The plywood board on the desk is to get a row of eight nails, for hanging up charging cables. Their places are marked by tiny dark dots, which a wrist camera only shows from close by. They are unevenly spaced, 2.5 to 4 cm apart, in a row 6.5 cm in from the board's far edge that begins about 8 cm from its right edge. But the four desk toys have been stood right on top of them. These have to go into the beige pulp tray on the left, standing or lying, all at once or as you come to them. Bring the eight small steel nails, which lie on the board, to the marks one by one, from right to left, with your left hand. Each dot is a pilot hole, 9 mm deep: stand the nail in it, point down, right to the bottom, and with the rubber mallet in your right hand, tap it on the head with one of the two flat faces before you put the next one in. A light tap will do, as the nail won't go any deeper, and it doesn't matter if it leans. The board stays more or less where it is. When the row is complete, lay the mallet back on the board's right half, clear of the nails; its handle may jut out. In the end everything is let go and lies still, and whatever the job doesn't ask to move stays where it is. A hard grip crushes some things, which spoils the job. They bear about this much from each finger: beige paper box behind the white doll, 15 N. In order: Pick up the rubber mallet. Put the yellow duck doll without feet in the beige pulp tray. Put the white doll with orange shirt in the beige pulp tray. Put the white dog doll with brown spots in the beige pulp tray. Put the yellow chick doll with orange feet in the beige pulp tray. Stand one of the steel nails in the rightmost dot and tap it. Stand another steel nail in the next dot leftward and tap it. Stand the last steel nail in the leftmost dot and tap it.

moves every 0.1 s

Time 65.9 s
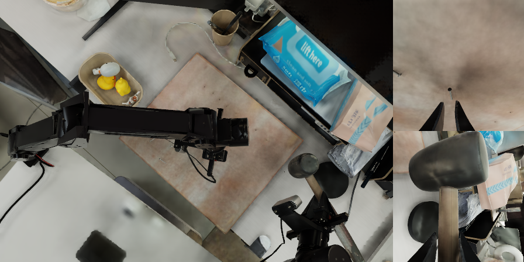C580 R571723253533550580551419529020 L514751283520598496517500598013

L500514502
L499516502
L500511501
L500506501
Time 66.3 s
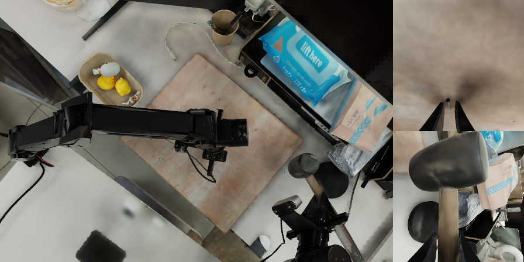C580 R571723253533550580551419529020 L514754283520598496518500598013

L500506501499501500487
L500506501499501500487
L498506501
L497506501
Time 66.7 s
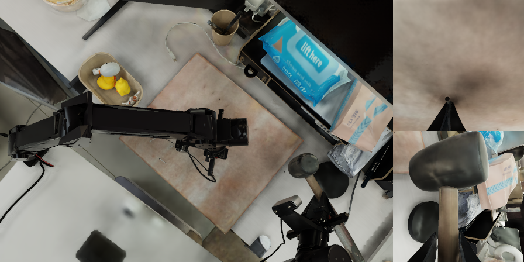C580 R571723253533550580551419529020 L515754283522597495518501598001

L497506501
L497506501
L497499500
L497492500
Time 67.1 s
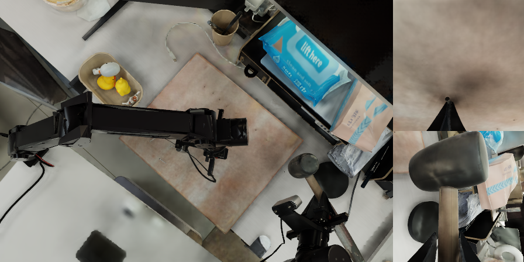C580 R571723253533550580551419529020 L515754283522597495518501598001

L496482500503507499499
L498471500506514496499
L500475500504511496500
L500486500502505497499
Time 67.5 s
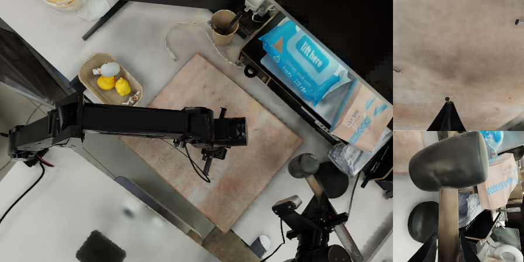C580 R571723253533550580551419529020 L515748283524597497528496596001

L499495500
L500495501
L501494500
L501494500
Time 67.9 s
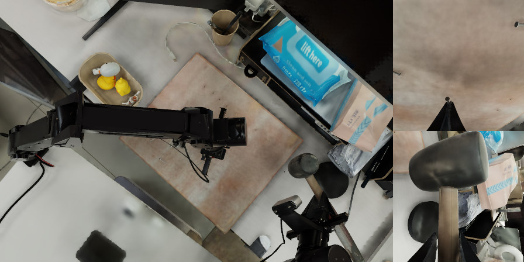C580 R571723253533550580551419529020 L514748283524597497529496596001

L501495500
L500497500
hold
hold
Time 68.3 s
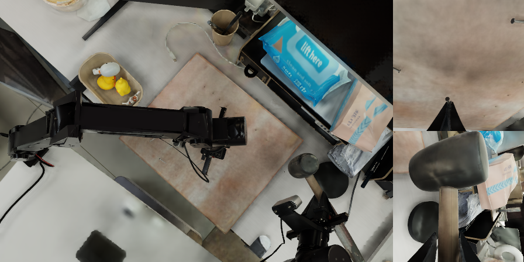C580 R571723253533550580551419529020 L514747283524597497529495595001

hold
hold
L501497501505506501500
L502494502510511501500
L504496502513514501499
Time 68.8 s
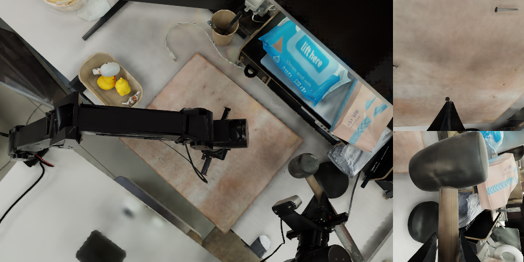C580 R571723253533550580551419529020 L515744283525597503537488592001

L503502503514515502500
L504504505515516502500
L505503506515516502500
L506503505515516501500
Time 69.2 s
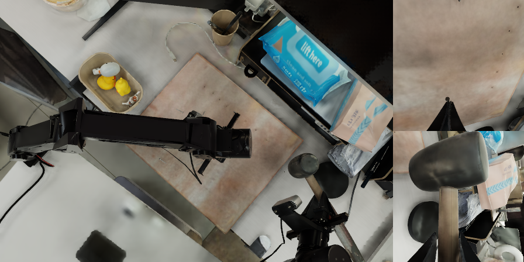C580 R571723253533550580551419529020 L517743285526595515555473579001

L506504505515516501500
L508504506516516501500
L508505506516516502500
L508505506516516502500
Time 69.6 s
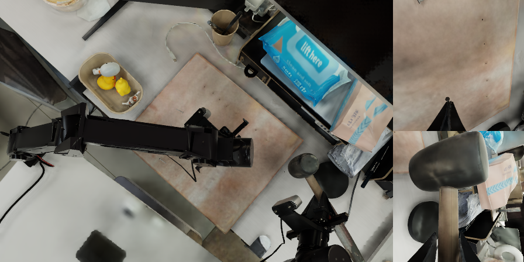C580 R571723253533550580551419529020 L519744286529592526570461560001

L509503506516517501499
L509503506516517500499
L508503506516516500499
L510500506516516500499
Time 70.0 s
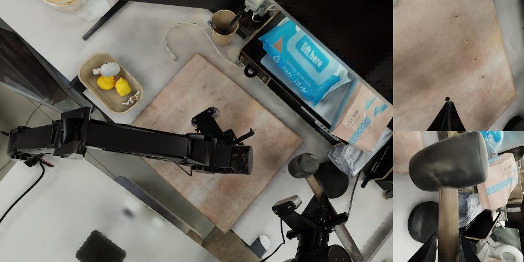C580 R571723253533550580551419529020 L522746287534587536581454535001

L511497506516516499499
L510497506516516499499
L510497506516516499499
L511496506516516499499
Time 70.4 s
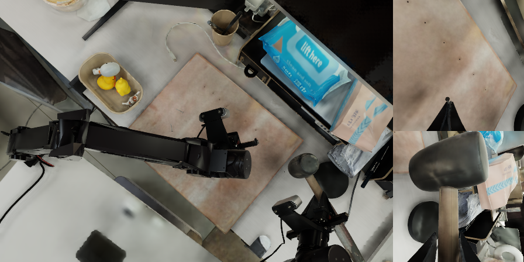C580 R571723253533550580551419529020 L525746289542580543586450509001

L511496506516516499499
L511496506516516499499
L511496506516516499499
L512495506516516498499
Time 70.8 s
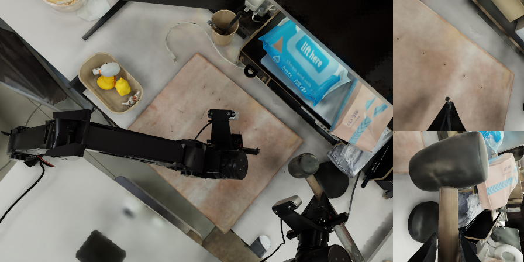C580 R571723253533550580551419529020 L527747290550573546586451484001

L512495506516516498499
L512495506517515498499
L511495507517515498499
L511495507516515498499
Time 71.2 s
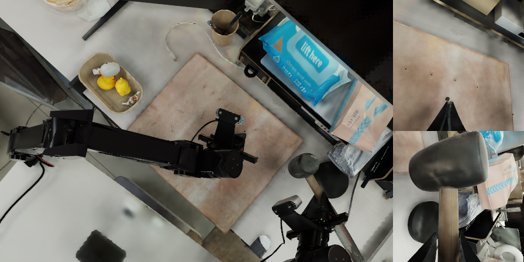C580 R571723253533550580551419529020 L530747291561563548579458455001

L512494507516515498499
L512494505515516498499
L511495502515517499499
L511496502515517499499
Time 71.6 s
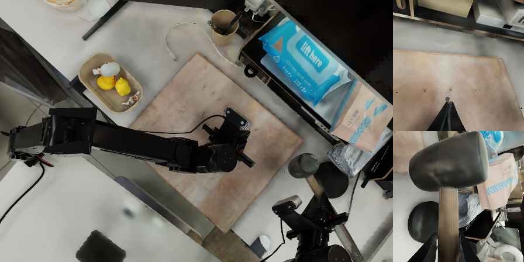C580 R571723253533550580551419529020 L533747293570555545568469433001

L511496502515517498499
L510496501515517498499
L510498501515517498499
L509499500515517498499
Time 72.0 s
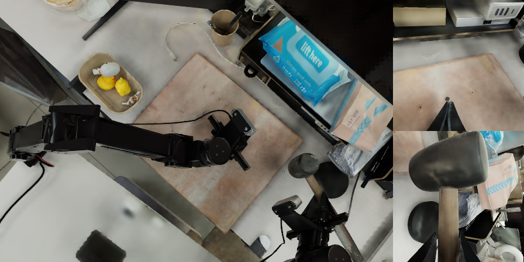C580 R571723253533550580551419529020 L535747294579547539551483416001

L508501500515517499499
L508504499515516499499
L509506498514515499499
L506504498509510499499
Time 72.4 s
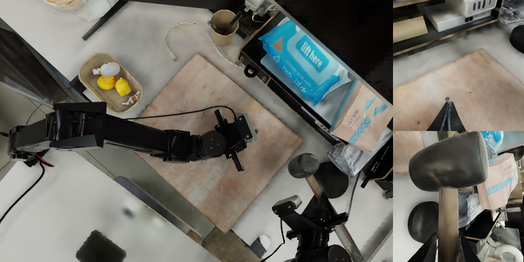C580 R571723253533550580551419529020 L537749294585542531534499406001

L505502497504505499499
L506502495
L506504494
L506504493
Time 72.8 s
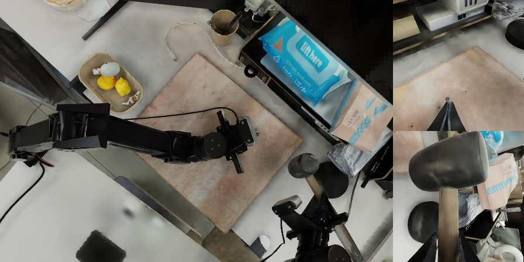C580 R571723253533550580551419529020 L538750292586542529532501405001

L505502496
L504500498
L503499500
L503499501
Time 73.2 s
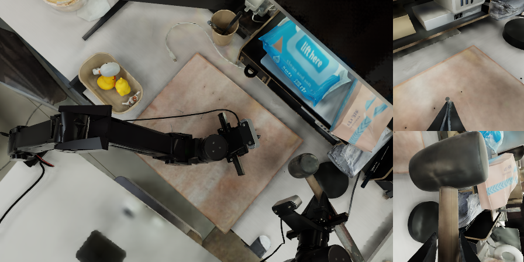C580 R571723253533550580551419529020 L539750291586542529531501405001

L503499501
L502499501
hold
hold
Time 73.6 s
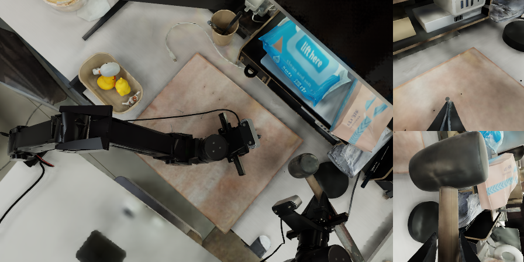C580 R571723253533550580551419529020 L540750291587541529531501405001

hold
hold
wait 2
L506501499
L511501497
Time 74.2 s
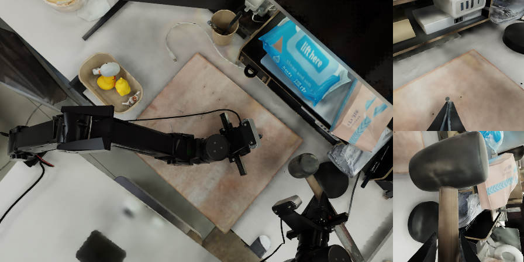C580 R571723253533550580551419529020 L541750291587540529532500405001

L511502497
L508503496
L506504496
L503503497
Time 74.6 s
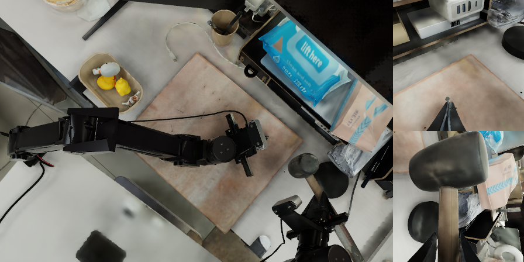C580 R571723253533550580551419529020 L545750290587540529532500405001

L504502497
L505502497
L503504497
L500506497
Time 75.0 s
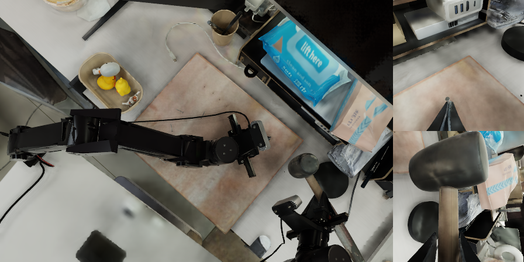C580 R571723253533550580551419529020 L546751290587540529532500405001

L499504498
L500502498
hold
hold
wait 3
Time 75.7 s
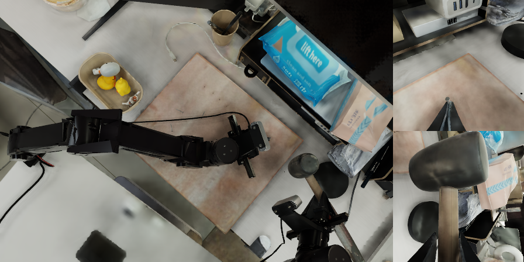C580 R571723253533550580551419529020 L546752290587541529532500405001

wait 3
L499500500
L499500499
L499503499
L499506500
L499508500
L499506500
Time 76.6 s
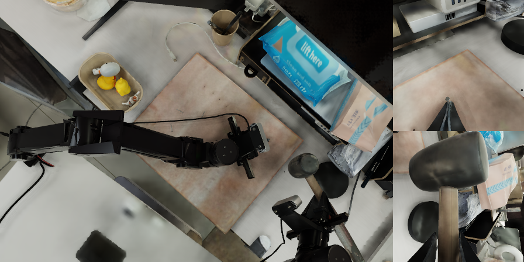C580 R571723253533550580551419529020 L546754289586541529531501405001

L499502500
hold
hold
hold
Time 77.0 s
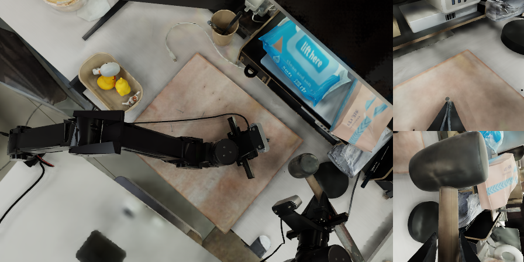C580 R571723253533550580551419529020 L546754289587541529531501405001

hold
L499502501
L500503501
L500503501500500500514
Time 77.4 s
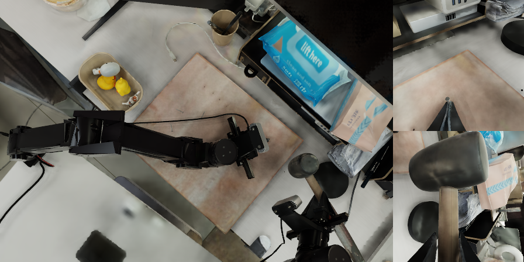C580 R571723253533550580551419529020 L546754289587540529532500405001

L499503500500500500512
L499503500500500500508
L499502501
L491498500500503507500
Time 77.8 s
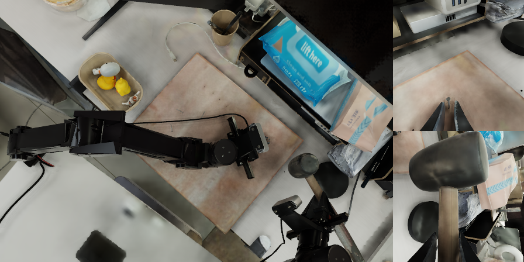C580 R571723253533550580551419529020 L545754289587540529531500405012

L483494499501505513500
L475493500501508518500
L474491502501510519500
L473491506502510520500
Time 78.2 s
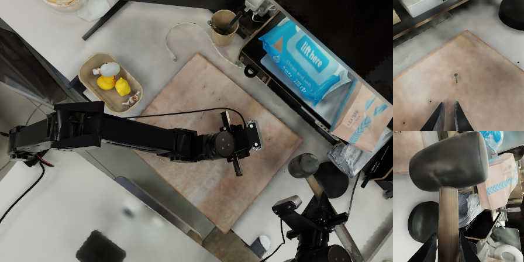C580 R571723253533550580551419529020 L536752290578559522522507403012

L470494508502511520500
L469495508502511520500
L470495509501511520500
L470494510501511520500
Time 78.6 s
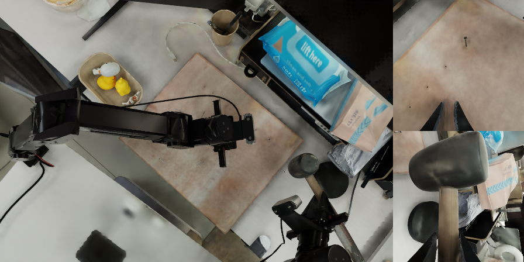C580 R571723253533550580551419529020 L526751294564575516510512401012

L469494510501511520500
L469494510501511520500
L468495509501511520500
L467495509501511520500
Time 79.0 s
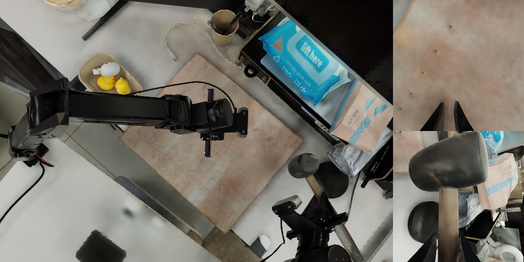C580 R571723253533550580551419529020 L514750299541591510493514401012

L467494509501511520500
L467494510501511520500
L466497510501511521500
R493504513 L467499509500510521500
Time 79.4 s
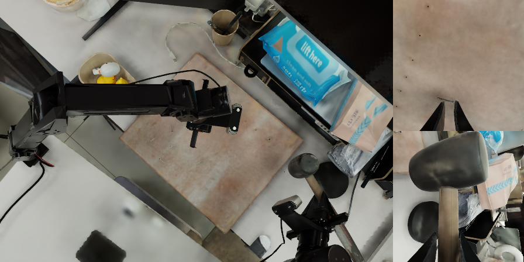C580 R570723254533550580550419529020 L503747303519598508478512403012

R487508525 L470499508500509519500
R486508526501500500490 L476498506500507515500
R489511524 L477499506501507513500
R491512524 L479499507501507513500
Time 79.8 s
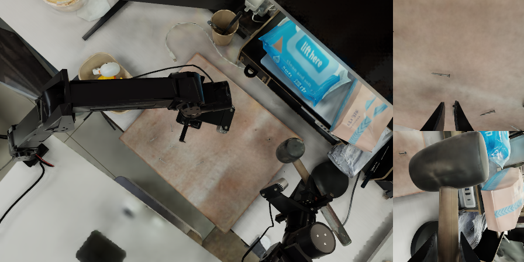C580 R564727264531550581550419531020 L495747306502600507468508406012

R491511524501502499490 L480500507500506512500
R494508519 L483500505500505510500
R497507514502502498490 L487501503500504508500
R499508510502502498490 L490503502500503507500
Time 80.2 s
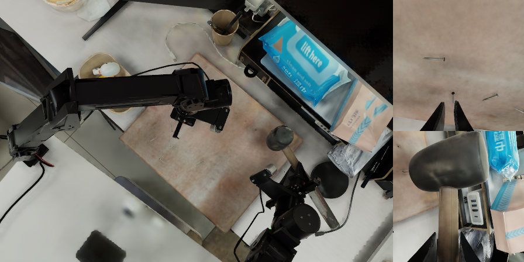C580 R560731271530549581549419531020 L490748308492599508463504407012

R500507507 L491504502500503506500
R500505506 L492504502500502506500
R501503506 L494502502500502505500
R501504505 L494502501500502504500
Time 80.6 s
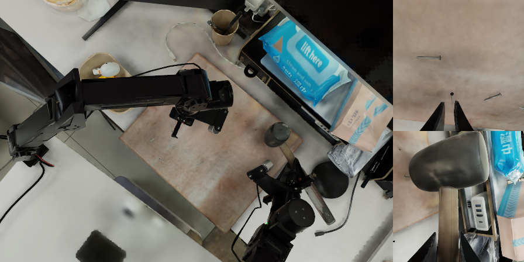C580 R558734274531549582549418530020 L488750309486599509460503408012

R501504504 L494501501499502504500
R501504504 L494502501499502504500
R501503503 L493502501500502504500
R502501501 L495500500
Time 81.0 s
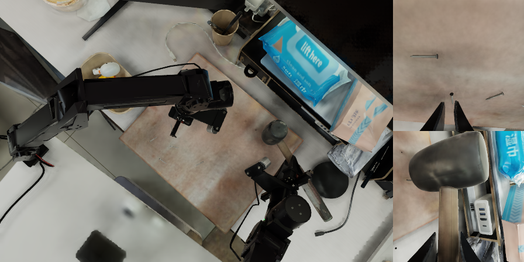C580 R557736275531549581549418530020 L487751309483598509459502409012

R503499500 L496499500
R504498500 L496499499
R503499500 L496499499
R503499499 L496499499
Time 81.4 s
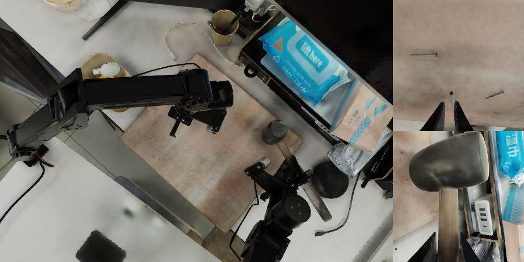C580 R557736275531549581549418530020 L487751309483598510458502409012

R503498499 L498499499
R502499499
hold
hold
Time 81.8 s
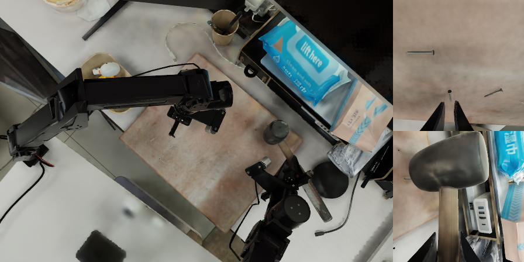C580 R558736275533548581549418529020 L486751309482598509458501409012

hold
hold
R500514499500501501490 L499504499499501500500
R500529498499502502490 L498508499499502500500
R500528498499502503490 L499508500
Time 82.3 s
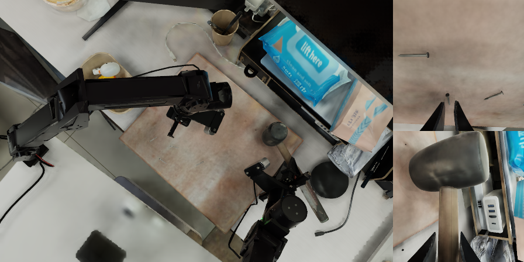C580 R558741275534548581550418528021 L486752309481598509456500410012

R500512499 L501508500
R498508498 L501511500
R499493498497499501490 L501508500
R501478498497499501490 L501504501
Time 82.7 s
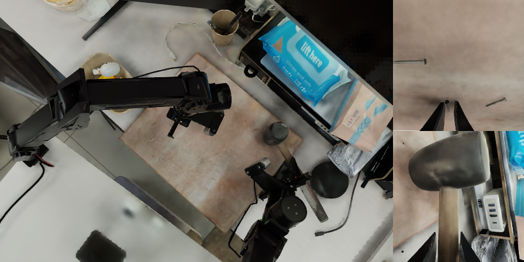C580 R558741275534548581551418527020 L486754309481598509456500410012

R501481499 L500504500
R509481493 L501504500499500500488
R514483485 L501504500499500500488
R513485487 L500504501
